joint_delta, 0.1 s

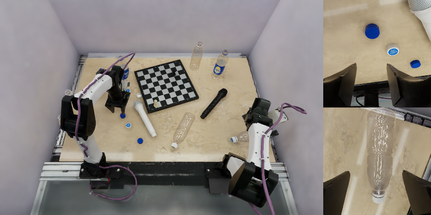R joints -24 56 39 -43 28 43, 179 -444 115, 21 -61 -77, -96 -29 -3, 88. L joints -12 104 80 -65 1 -1, 292 237 88, -2 -2 -100, -19 -98 2, 53. Camera -161 1 968, 47 1 -88, 0 -100 -1

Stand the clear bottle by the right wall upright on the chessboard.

R494506503485529506501 L503501508491490506501
